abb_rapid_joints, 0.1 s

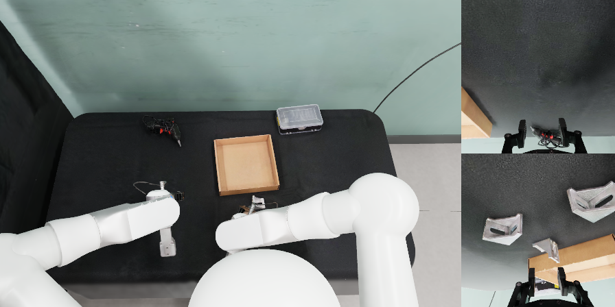R joints 106 -1 -131 -97 -3 38 59, 435 -33 88, 51 -21 -83, 42 91 3, 31. L joints -104 47 128 -106 42 -6 -51, 488 228 101, 49 5 -87, -10 100 0, 46. Camera 36 39 1186, 48 0 -88, -1 -100 -1
T_ROB_R: MoveAbsJ [106.5,-0.5,-131.3,-97.2,-2.7,37.8,58.9], vmax, fine, tool0;
T_ROB_R: g_MoveTo 30.9;
T_ROB_L: MoveAbsJ [-104.2,46.9,128.3,-105.8,41.9,-6.1,-50.9], vmax, fine, tool0;
T_ROB_L: g_MoveTo 46.3;

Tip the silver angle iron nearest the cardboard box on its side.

T_ROB_R: MoveAbsJ [106.7,3.9,-132.0,-101.3,-12.3,32.4,57.7], vmax, fine, tool0;
T_ROB_R: g_MoveTo 31.4;
T_ROB_L: g_MoveTo 47.5;
